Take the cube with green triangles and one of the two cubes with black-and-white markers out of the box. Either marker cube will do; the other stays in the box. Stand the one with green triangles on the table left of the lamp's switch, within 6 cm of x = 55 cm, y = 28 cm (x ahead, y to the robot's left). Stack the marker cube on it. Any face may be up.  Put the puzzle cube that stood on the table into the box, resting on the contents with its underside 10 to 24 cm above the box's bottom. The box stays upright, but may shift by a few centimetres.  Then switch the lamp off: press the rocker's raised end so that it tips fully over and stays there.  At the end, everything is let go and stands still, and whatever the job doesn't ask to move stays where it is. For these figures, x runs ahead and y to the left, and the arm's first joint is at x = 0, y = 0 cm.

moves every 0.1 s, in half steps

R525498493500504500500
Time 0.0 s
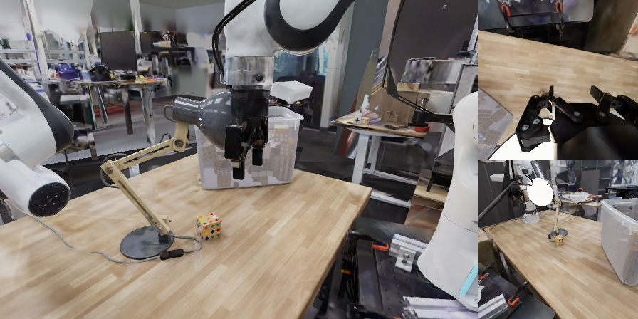C520 R506556375501600494456495411088e615443361

R547496484500510500500
R578494479502516499500
R602488476502520499500
R618484472503522501500
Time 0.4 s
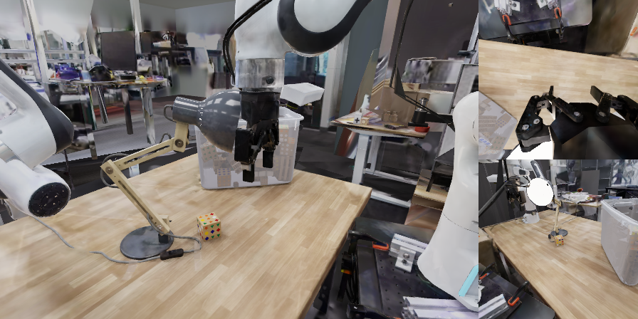C520 R513557374503600494450496413088e620443359

R598482477503518501500
R601480489503520501500
R603482499503522501500
R611482509502526499500
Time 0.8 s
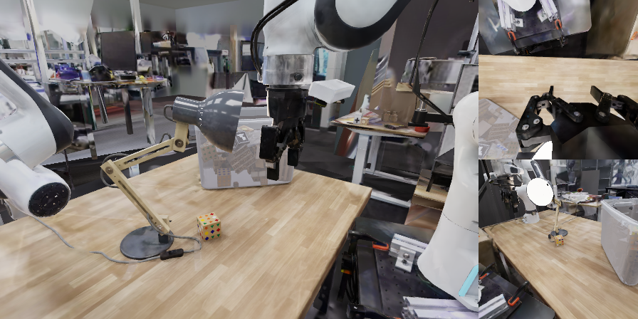C520 R525555373503600496443498418088e633445355

R592484510500522500500
R586484529501524502495
R580484547501528502495
R584484562501532502500
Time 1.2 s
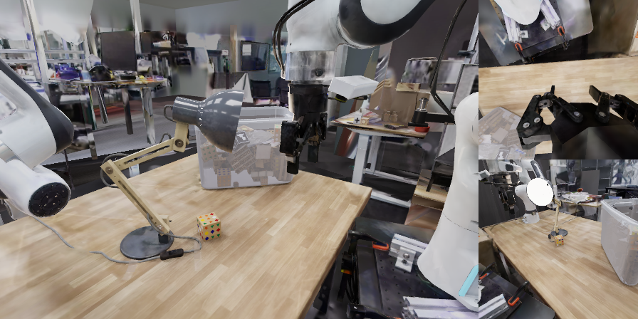C520 R535553378502600496434498425083e644448351

R569486551502524499500
R560486561502522499500
R550486569504522499500
R547486585504524499500
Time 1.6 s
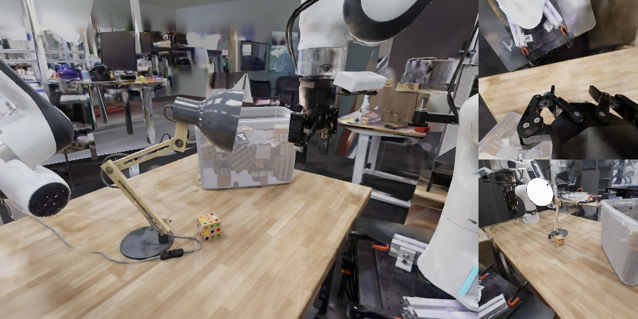C520 R542552387501600496426498433083e648450348

R539488569504520499500
R532488571503518497500
R525486576503516497500
R522484590503518497500
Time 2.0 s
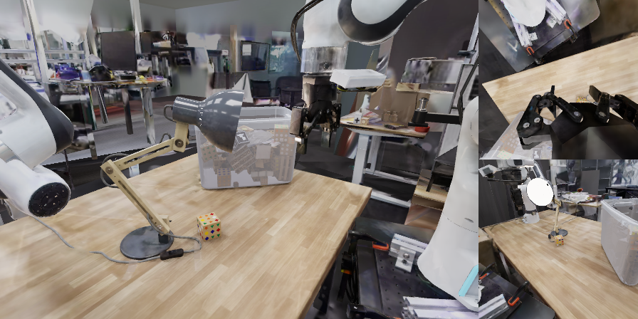C520 R545551397501600497420499440083e647450346

R516486575503514497500
R509490580502514495500
R504492584502512495500
R503492597500514496500
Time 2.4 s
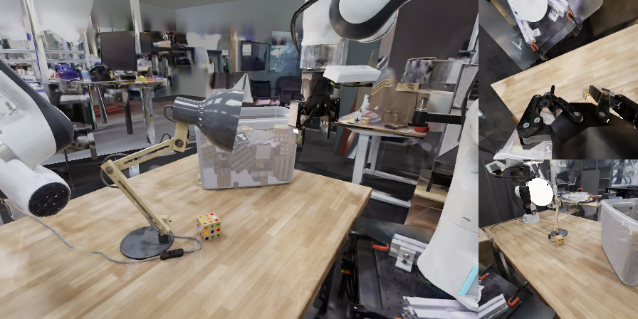C520 R547549409501600498415500447083e643448348

R501494581500510496500
R501496587501510497500
R499496592503510497500
R500494601503512497500
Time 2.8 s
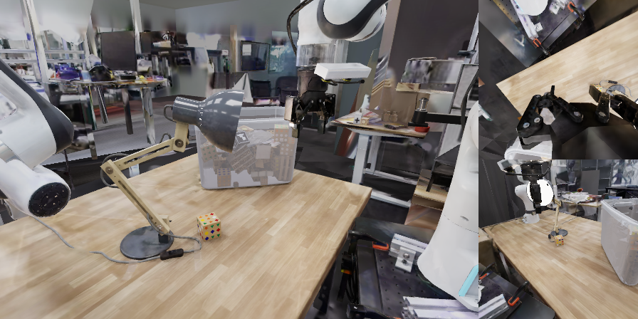C520 R547548421502600498411501454083e637446351

R500496584501508497500
R499498588501508497495
R499498592501508497495
R499498603503510497500
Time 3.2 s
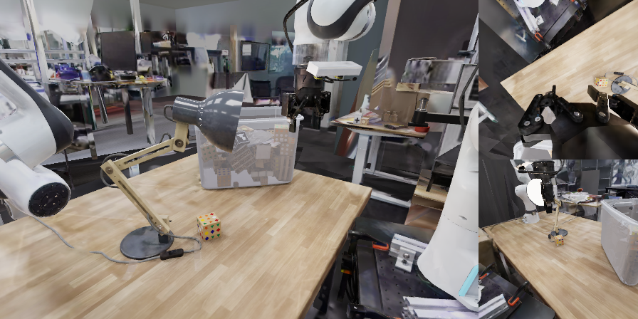C520 R548548433502600498409501459078e630444356

R499498586503508497500
R498500591503508497500
R497500593503510497500
R499498603503512497500
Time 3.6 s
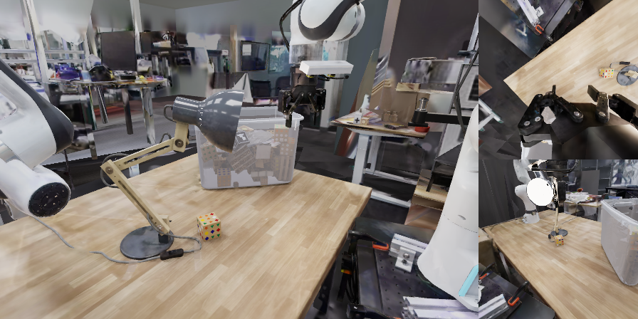C520 R547547444502600498406502465078e624443362

R501500587503510497500
R500500590503512497500
R500502594503514497500
R499500603503516497500
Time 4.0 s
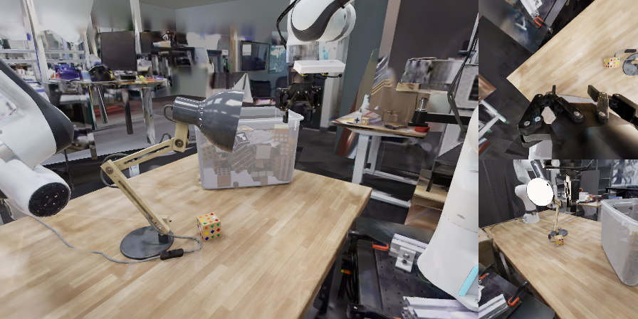C520 R548547456503600499404502471078e618443368

R499500586503514497500
R497502589502516495500
R496502591500518496500
R495502600500520496500
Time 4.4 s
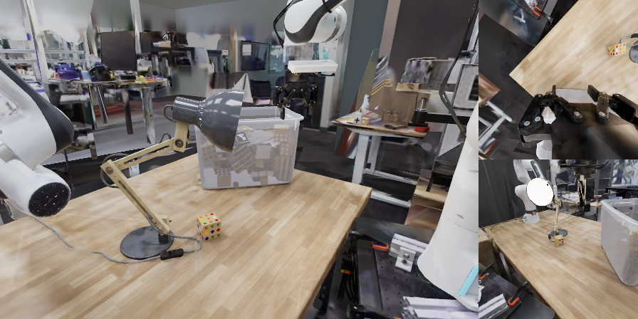C520 R548547469503600501402503478078e612444375

R499502582500518496500
R497502582499518496500
R495502583497520497500
R496500591497520497500
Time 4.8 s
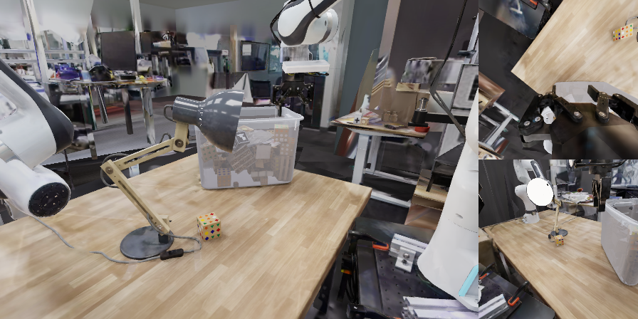C520 R548547482504600502401504486078e606446382

R496500574497518497500
R497502576497518497495
R494504579495518498495
R494502590495520498500
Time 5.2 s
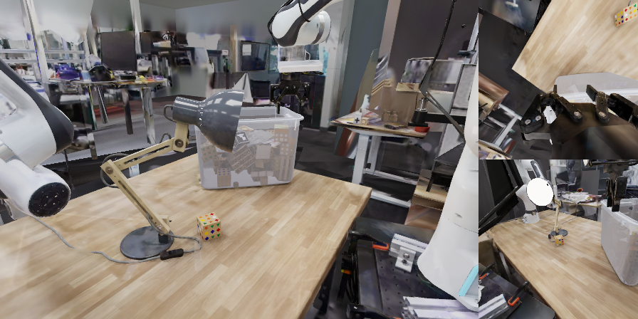C520 R548547494505600503400505494073e601450390

R496502574495516498500
R495504577497516497500
R493504571497516499500
R493502567497516499500
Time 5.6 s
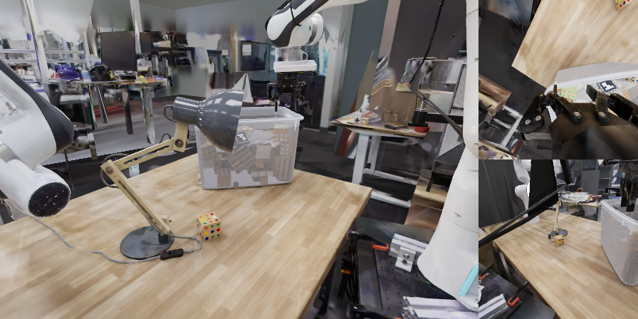C520 R548547505505600503400505501073e596454397

R495502560496516500500
R496502551495514498500
R497504542495512498500
R496504534495510498500
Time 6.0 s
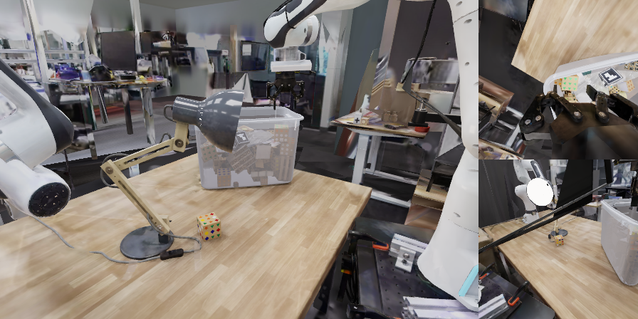C520 R547547512506600503400506506073e593458402

R495504527496508500500
R496502523496508500500
R497502520496506500500
R499502520496506500500
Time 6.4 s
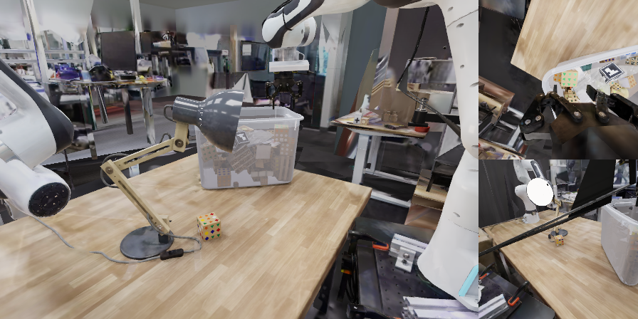C520 R547547516506600503400506508073e591461405

R498502518496506500500
R500502511496506500500
R500502504496506500500
R500504500496504500500
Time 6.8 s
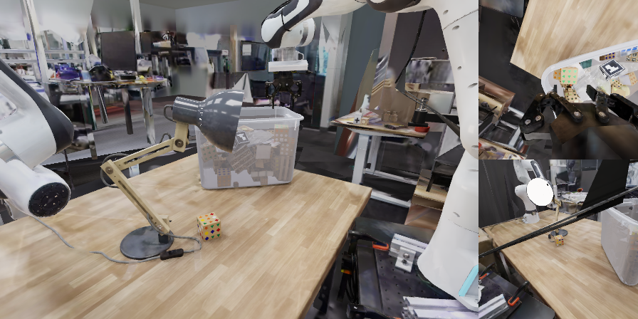C520 R547547519506600503401506509073e590462407

R499502498496504500500
R500502496496504500500
R500502496496504500500
R501502497
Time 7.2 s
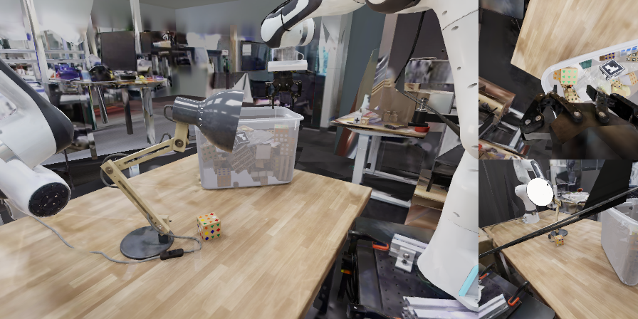C520 R547547518506600502401506510073e590462408

hold
hold
hold
hold
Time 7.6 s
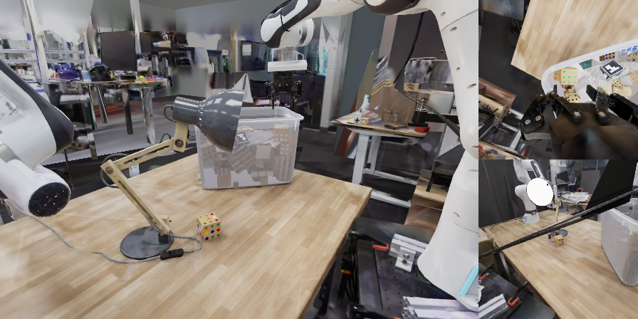C520 R547547518507600501401506511073e590463408

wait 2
R499524496
R500548496
R500570494500502500500
R499582496
R497566499
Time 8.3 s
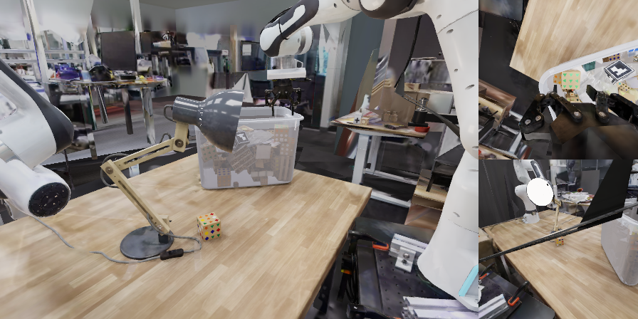C520 R547556518508600499401508512073e589465410

R497558497
R495548498
R494542496
R494534496
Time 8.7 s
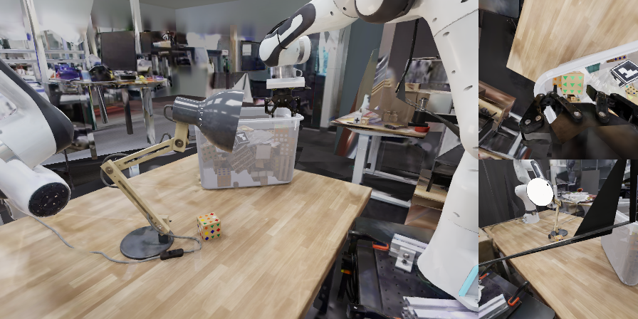C520 R547563518508600499401508512073e587466411

R494532496
R494528496
R494526496
R494526496
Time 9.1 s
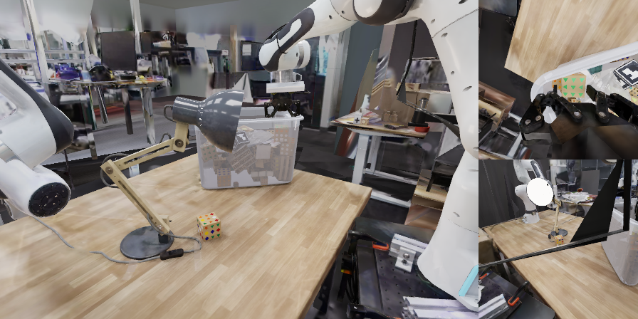C520 R547566518508600499401508512073e587467412

R494526496
R494526496
R494520496
R494514496
